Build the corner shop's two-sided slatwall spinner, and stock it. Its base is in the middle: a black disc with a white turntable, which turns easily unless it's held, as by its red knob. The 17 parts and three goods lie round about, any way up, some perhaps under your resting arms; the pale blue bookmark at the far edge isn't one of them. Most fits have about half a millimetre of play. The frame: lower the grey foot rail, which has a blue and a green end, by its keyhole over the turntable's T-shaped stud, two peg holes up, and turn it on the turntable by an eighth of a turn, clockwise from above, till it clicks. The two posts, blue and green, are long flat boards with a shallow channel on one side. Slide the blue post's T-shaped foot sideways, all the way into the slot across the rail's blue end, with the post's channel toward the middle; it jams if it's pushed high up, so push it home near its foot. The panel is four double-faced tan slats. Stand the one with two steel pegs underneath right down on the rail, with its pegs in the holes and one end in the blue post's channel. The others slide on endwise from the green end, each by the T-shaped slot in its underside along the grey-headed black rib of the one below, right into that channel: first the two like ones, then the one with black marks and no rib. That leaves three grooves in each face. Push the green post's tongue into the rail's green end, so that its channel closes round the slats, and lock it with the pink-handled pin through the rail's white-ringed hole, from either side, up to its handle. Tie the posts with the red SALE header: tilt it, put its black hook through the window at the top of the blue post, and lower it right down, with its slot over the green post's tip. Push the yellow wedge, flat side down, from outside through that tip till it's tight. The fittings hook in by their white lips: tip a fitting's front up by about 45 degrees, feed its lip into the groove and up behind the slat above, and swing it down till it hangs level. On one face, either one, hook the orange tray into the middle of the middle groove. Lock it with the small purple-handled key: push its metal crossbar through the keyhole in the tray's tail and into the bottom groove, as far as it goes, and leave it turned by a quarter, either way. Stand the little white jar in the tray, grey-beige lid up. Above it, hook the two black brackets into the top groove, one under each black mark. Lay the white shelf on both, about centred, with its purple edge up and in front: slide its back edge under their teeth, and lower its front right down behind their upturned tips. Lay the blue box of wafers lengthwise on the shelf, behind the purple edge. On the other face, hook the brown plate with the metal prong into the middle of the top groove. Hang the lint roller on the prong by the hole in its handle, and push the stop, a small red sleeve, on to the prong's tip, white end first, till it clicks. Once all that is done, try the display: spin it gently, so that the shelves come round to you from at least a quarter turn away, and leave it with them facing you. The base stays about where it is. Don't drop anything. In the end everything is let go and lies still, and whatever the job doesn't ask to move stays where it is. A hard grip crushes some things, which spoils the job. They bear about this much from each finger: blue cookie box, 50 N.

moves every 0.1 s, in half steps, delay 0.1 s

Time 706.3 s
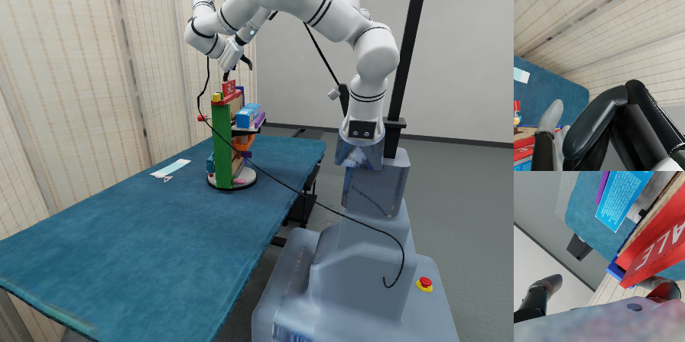C524 R482517519535570563416553488087e564462476 L448465492461540583518415550088e507466397

R509502499503506499500
R507500499501506498500
R510500498500510500500
R506502501
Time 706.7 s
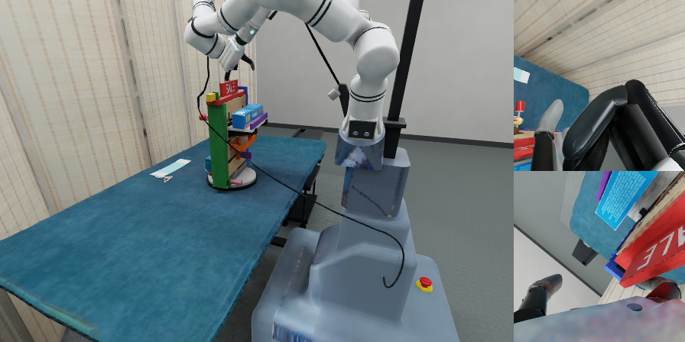C524 R483517518539570560415552494087e564464475 L448465492461540583518415550088e507466397

R504502502
hold
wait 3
R488500508501486498500
R472500514500472500500
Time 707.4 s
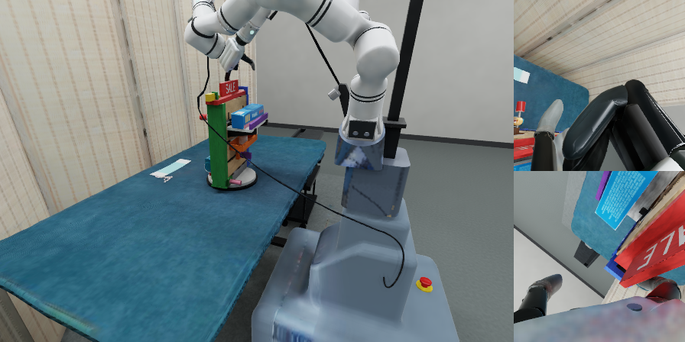C524 R484517519538569562416553494087e563464476 L448465492461540583518415550088e507466397

R455486520486480507500
R448470525476490511500
R448464530476492511500
R456472527476494511500
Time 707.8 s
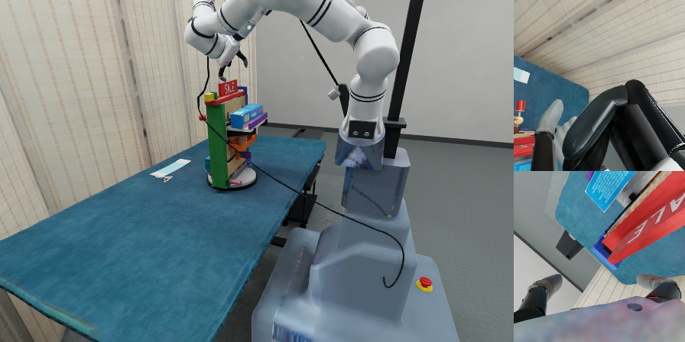C524 R475514524528575560415549478087e562458485 L448465492461540583518415550088e507466397

R463480521476494509500
R469484521479496508500
R479488513484498506500
R482492512484498506500
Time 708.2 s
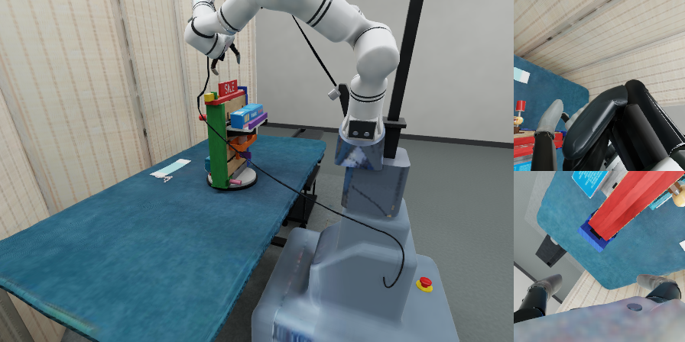C524 R468510528521585549414540468087e558455497 L448465492461540583518415550088e507466397

R481494509482496507500
R484496513483496508500
R484496511486498507500
R491496507487500505500
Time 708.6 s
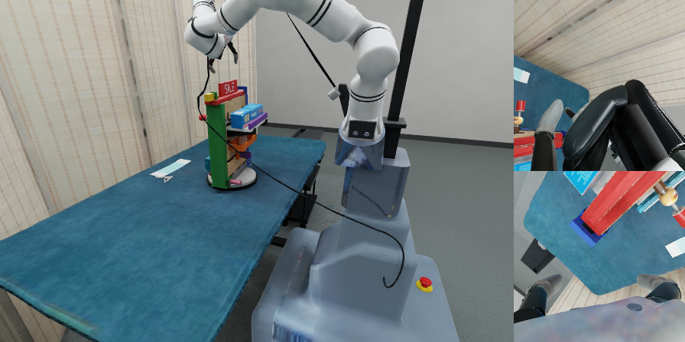C524 R465510530516590540413533462087e557454504 L448465492461540583518415550088e507466397

R490498509483496508500
R489502506476494511500
R492506509476498511500
R495502507487500505500
